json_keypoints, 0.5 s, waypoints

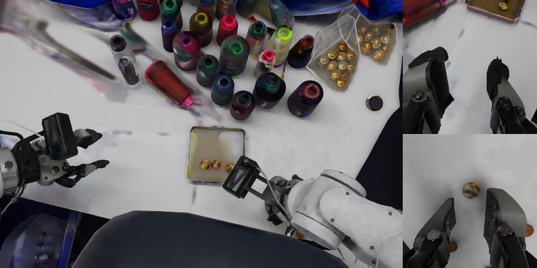R 262 -127 38, 8 22 -97, 94 -34 0, 27. L 271 207 136, 43 -75 -50, -87 -50 0, 34. Camera 186 2 1021, 17 4 -98, 20 -98 0
{"right": {"points": [253.2, -153.9, 154.6, 240.3, -118.9, 38.1, 284.6, -135.0, 37.9]}, "left": {"points": [218.6, 297.5, 195.6, 247.2, 193.9, 135.7, 293.9, 220.9, 135.7]}}

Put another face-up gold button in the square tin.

{"right": {"points": [254.5, -152.9, 126.2, 241.7, -117.3, 9.9, 286.1, -133.4, 9.7]}, "left": {"points": [218.5, 297.4, 195.6, 246.9, 193.8, 135.7, 293.9, 220.9, 135.6]}}
